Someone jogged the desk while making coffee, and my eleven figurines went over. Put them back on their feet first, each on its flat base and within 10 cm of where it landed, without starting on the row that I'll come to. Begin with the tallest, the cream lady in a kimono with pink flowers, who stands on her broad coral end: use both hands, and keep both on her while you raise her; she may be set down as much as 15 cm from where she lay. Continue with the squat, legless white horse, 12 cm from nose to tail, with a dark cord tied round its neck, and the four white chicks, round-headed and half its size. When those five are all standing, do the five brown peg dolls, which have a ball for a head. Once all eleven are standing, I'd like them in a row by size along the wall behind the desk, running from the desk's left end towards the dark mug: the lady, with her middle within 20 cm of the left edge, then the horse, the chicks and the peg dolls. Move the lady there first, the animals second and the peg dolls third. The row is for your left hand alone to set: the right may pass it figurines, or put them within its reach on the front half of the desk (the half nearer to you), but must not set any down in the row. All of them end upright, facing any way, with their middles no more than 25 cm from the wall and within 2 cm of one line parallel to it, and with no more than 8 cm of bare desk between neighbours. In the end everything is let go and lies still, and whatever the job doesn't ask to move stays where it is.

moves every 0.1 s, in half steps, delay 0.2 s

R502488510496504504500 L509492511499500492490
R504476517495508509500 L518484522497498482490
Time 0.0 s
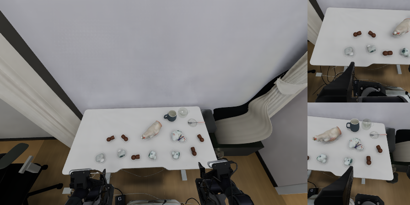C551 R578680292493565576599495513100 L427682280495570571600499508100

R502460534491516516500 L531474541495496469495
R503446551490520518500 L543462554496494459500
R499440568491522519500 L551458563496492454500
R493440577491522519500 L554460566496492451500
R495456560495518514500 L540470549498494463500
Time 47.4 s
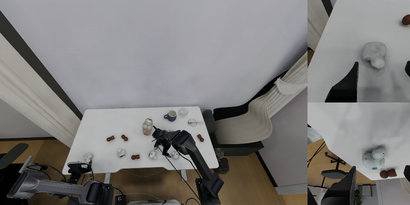C551 R541752327552582474540503591090 L374755310494558581600503505086

R540548482492504491500 L497536551
R533542484494504495500 L494530546
R525532487 L495522533
R521526492499502499500 L496516526
R512516495500502500460 L495508514500498503460
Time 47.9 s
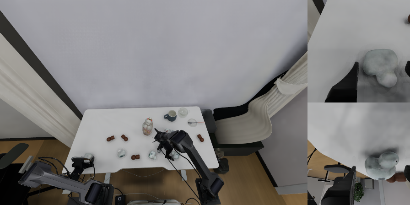C551 R548760324556576468543506590090 L374762319498559581600502501086

R508510497500502500460 L498504509500498503460
R507506498500502500460 L498500506499500501460
R507506498500502500460 L499500504499500501460
R507506498500502500460 L499500504499500501460
R504504498500502500460 L497502503499500501460
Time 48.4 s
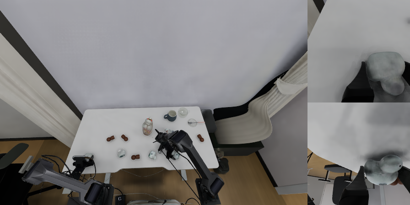C551 R549762323557576468543506590062 L374763321498558581600502502063

R503484500501498501490 L499482499
R501462501504496504490 L498464496496502502490
R500454506510482509490 L502454494486506507490
R498452509516472515490 L507454493476508509490
R494468510515476513490 L511472494479508506490
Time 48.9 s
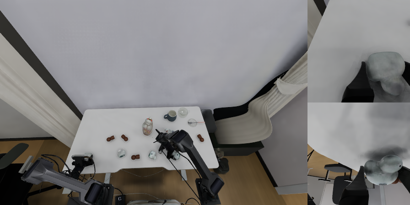C551 R551758322556577469542505590062 L372759321496560580600505501063

R491482508509484508490 L511488494487504502490
R489490506504492504490 L508498494493502499490
R490492505503494503490 L508500494
R489492504 L504498496
R490492502 L505498497
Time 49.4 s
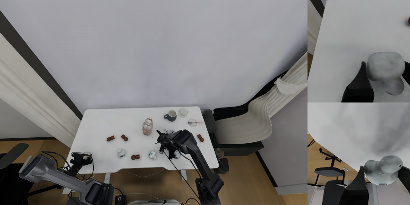C551 R551755324555581478534502594062 L373755321497566575600508497063

R492492503 L504498498
R496496502 L504500498
hold
hold
hold
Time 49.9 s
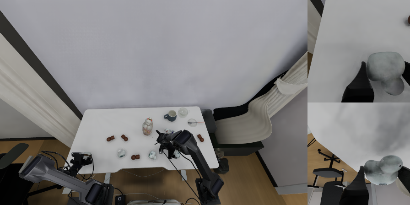C551 R550754324555581481532501595062 L373755320497567574600507497063

R500494503505488507490 L503494497488504505490
R502490504511474515490 L507490495478508510490
R499490507514466523490 L508490494468512515490
R496492510516462527490 L507492493464512516490
R495496512515462529490 L508496491463510515490
R494498513515464532490 L508498488463510515490
R494500513512466535490 L508500488463510515490
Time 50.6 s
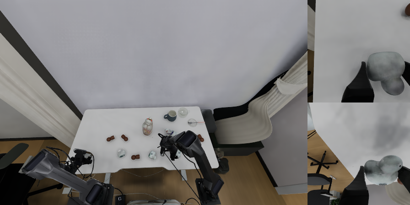C551 R550752325543590500510495599062 L376752319496581558597516484063

R494502513511470539490 L508502488461510517490
R495502512511474542490 L508502488461510517490
R495502512508478545490 L506502487461510517490
R492502512507484546490 L508504485460510515490
R492502512504490549490 L505502488460510515490
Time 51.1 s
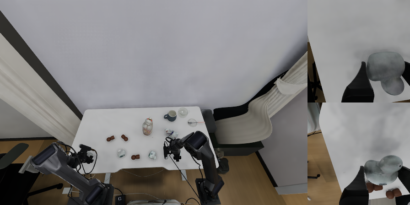C551 R550752326519597512492489599062 L378752317492592537594520472063

R491502510503494551490 L501500493460510515490
R491502510502498552490 L500498494461510517490
R491500510502500552490 L501498493461508517490
R491498510500502551490 L499500492461506517490
R491500510500504551490 L499500492460504515490
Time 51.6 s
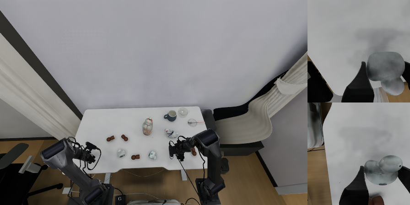C551 R550752328483597514494484599062 L381752315484598509589519458063

R493502505496506550490 L501500490458504514490
R493504502495508551490 L505504486455502511490
R493504502493510550490 L506506484455500511490
R492504501492512552490 L506506484454498510490
R493502502492512552490 L508506485454498510490
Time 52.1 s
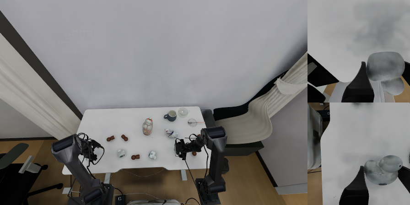C551 R549752329456588514502485599062 L382752314475596486586515451063

R495502503493514553490 L509506484454496510490
R493500507495514551490 L510506482454494510490
R494500510496514550490 L510508482457492510490
R495500512497514548490 L509508484459492507490
R497502513499512547490 L510510485463490505490
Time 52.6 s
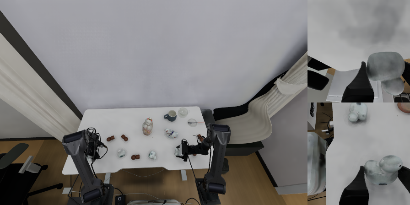C551 R549753328429569514515495599062 L384753312468584457586507450063

R498504511501512544490 L509510487466490505490
R498506509501510538490 L509514487469490505490
R499508510502510534490 L508518488472492505490
R499514510503506527490 L505524488479494503490
R501520508504506520490 L504528490486496501490
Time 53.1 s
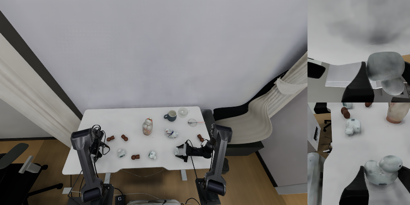C551 R548755329416551518522500598062 L385755311468574442589502454063

R500522506504504514490 L504524493490496499490
R500520506503504508490 L502520494492496501490
R502510507503504505490 L501512496494498500490
R503508505 L500506494
R504508504500502503527 L501502496494498500526
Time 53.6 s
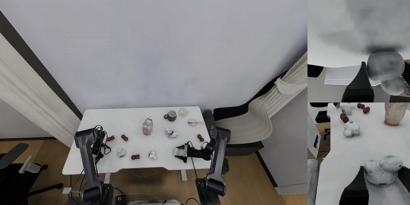C551 R548759330412543520523500597062 L386760310468572438589500455063

R504508504500504503527 L501502496494498500526
R503508505500504503523 L500502494494498500522
R503504503 L501502493
R502500504 L502502494
R502498504
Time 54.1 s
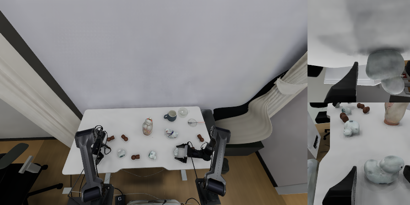C551 R548760330412543521523501597088 L386760310468570436590500455088

R500498503
R511490499 L503486508503502500500
R522480496499502499500 L507472517
R539466489500504497500 L515452529506504500500
R548456481498504496500 L519436538506504500500
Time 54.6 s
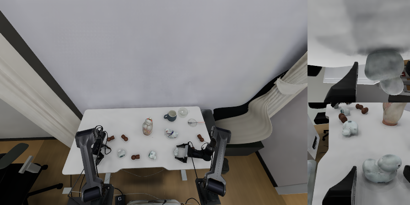C551 R550759331412542523525500597088 L386759311468570436590500456088

R550456477498502496500 L520434541508504499500
R545460476498502493500 L518438540508502499500
R529476480 L509458526507502498500
R512488484 L504476514
R502498489 L500488506
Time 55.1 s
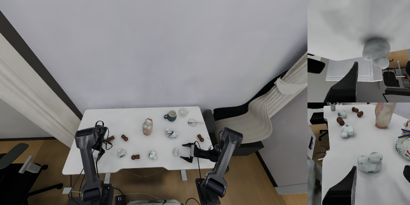C551 R560751329414543528529497596088 L390748317468573439589502454088

R499500489 L499492504
R498500490 L499492504
R498500490 L499492504
R499498492 L499494504
R500498494
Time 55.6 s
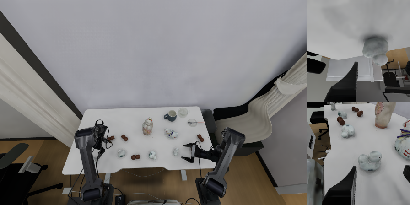C551 R560750328414544527529498596088 L390747318468573440589502454088

hold
hold
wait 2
L514498505504492501500
L529496510510484501500
L551492518516472500500
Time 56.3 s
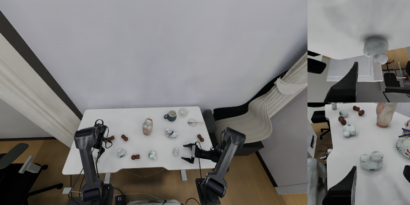C551 R560750328414545526528498596088 L390747318468574440589502454088

L565490523521464500500
L575490527523458501500
L580490531524454500500
L581490532523452499500
L581490532521452497500
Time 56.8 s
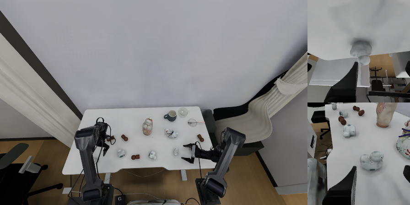C551 R560750328414545526528498596088 L402745322481580444597506476088

L581490535520450496500
L583492536518450495500
L583494536517450493500
L583496536514450493500
L556498531511464496500
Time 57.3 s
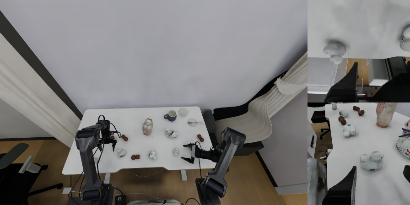C551 R560750328414545526528498596088 L419742326501586449599504509088

L549504530510468495500
L546506527508470497500
L546508527508470497500
L537508525507476498500
L525516520507484498500
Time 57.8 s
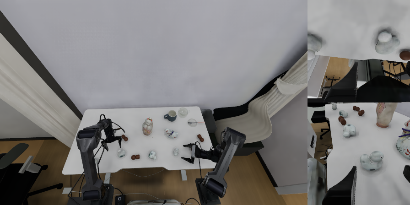C551 R560750328414545526528498596088 L430742329515587454595500532088

L516522515506490500500
L512528511504492501500
L509530505503492503500
L509530502501494501500
L508530499501494501500
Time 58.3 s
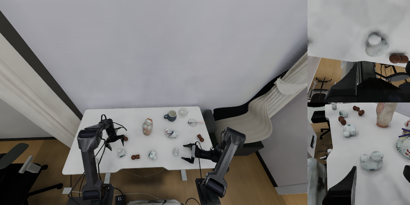C551 R560750328414545526528498596088 L434744331519588457592498538088

L510530498500494500500
L507526498
L504520498
L501516499
L501514499
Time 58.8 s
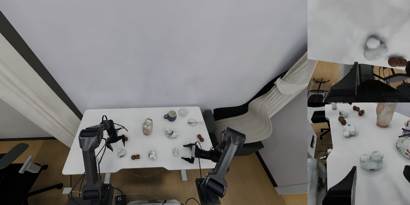C551 R560750328414545526528498596088 L435746332521588458592497540088

L501514499
L501514499
L501510499
L501506499
hold
hold
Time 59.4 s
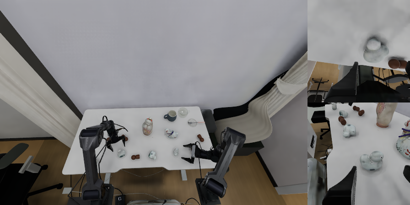C551 R560750328414545526528498596088 L436748331521589458591498541088

hold
hold
L504520493
L509540484501504501500
L513556477
L515560474
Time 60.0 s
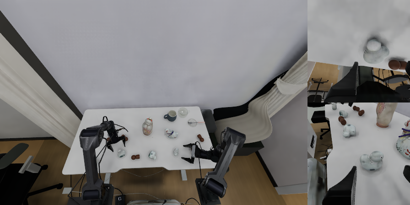C551 R560750328414545526528498596088 L436751330520589458591498541088

L511554478
L510546482
L506534490
L505524491
L503512497501504499460
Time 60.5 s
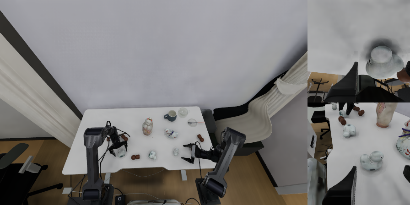C551 R560750328414545526528498596088 L439761325519589458591499541088

L501506499501504499460
L500502500501502499460
L500500500501502499460
L499500501501502499460
L500500500501502499460
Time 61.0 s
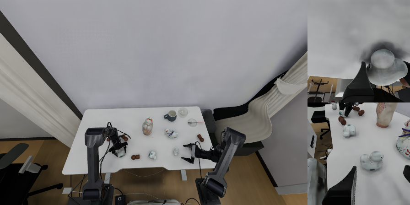C551 R560750328414545526528498596088 L439763325519589458592499540063

L499478501501498499490
L497456503503494500490
L495448503508480499490
L490448502513468501490
L492466501510472501490
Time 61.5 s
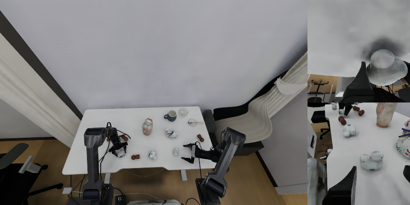C551 R560750328414545526528498596088 L439758324522590461590497543063

L493482505507482501490
L495490509503492500490
L496492507
L496490507
L496490507
